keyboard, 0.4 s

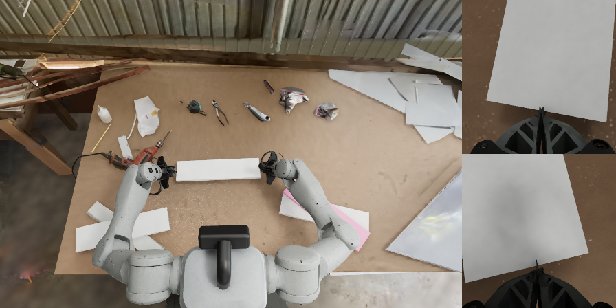R 153 1227 618, -38 82 44, 17 -41 90, 0. L -266 1236 601, 36 82 44, 21 39 -90, 0. Camera 1292, 0 87 49, 100 -1 0

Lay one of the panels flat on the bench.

R> d20 f16 w11 L> d20 f17 w14
